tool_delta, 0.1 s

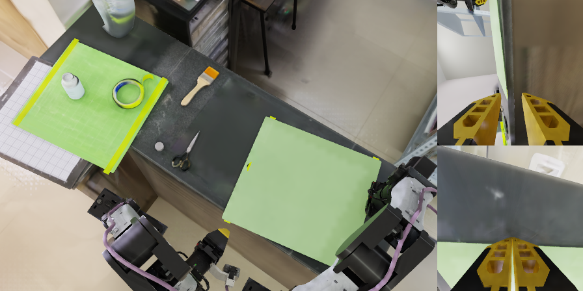R 421 995 200, 3 100 0, -34 1 -94, 0. L 14 1003 127, 63 31 71, -18 95 -25, 32. Camera 1009, 0 93 36, 100 0 0

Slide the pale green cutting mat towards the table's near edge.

R486507502498497499500 L500500500500500500501
